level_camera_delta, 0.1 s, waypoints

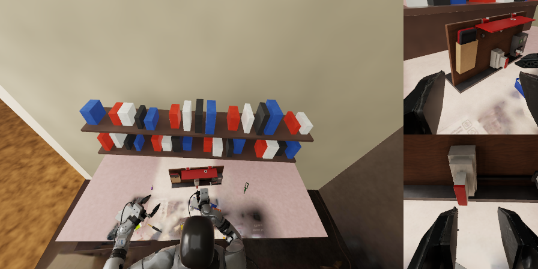R 24 956 420, -18 41 89, 98 6 17, 36. L -230 841 314, 57 4 82, 82 0 -57, 68. Camera 1021, 2 72 70, 100 -3 0

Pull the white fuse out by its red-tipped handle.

R487498501501503496499 L493499501500497499501
